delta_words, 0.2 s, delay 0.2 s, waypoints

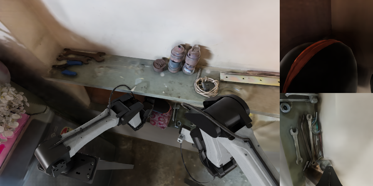R 202 746 173, 11 68 73, 20 -73 65, 0. L -32 938 397, 30 54 79, 19 -84 50, 98. Camera 1013, -10 89 45, 99 11 0

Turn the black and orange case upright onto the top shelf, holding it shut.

R up 1 tipaway 0 L up 16 near 4 tipaway 2 tipright 1 close 18
